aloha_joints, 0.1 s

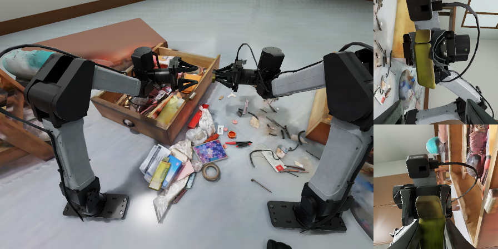R joints 13 115 67 42 -66 91, 436 -72 202, 20 98 -4, -11 -2 -99, 22. L joints -20 117 71 43 67 -92, 411 11 219, 6 -100 -2, 6 -1 100, 55. Camera -82 -2 555, 61 7 -79, 5 -100 -5
[-0.346, 2.039, 1.244, 0.758, 1.168, -1.599, 0.56, 0.219, 2.009, 1.165, 0.738, -1.154, 1.582, 0.22]

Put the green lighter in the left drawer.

[-0.346, 2.039, 1.244, 0.758, 1.168, -1.599, 0.55, 0.218, 2.012, 1.196, 0.784, -1.173, 1.597, 0.00]
